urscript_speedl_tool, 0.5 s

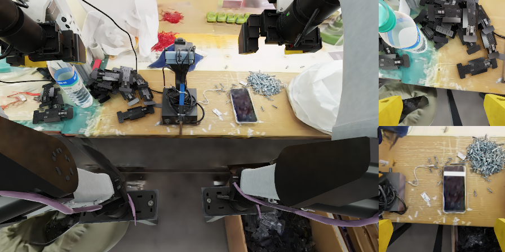R 188 251 363, -3 88 48, 100 1 6, 94. L -283 275 334, -5 91 42, 99 -1 14, 74. Camera 1272, 3 85 52, 100 -3 0

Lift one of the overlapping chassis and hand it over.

speedl(in_tool([0.000, 0.000, 0.000, 0.00, 0.00, 0.00]), a=5) # right
rq_move(0) # right
speedl(in_tool([-0.014, -0.220, 0.105, 0.01, -0.20, -0.30]), a=5) # left
rq_move(55) # left
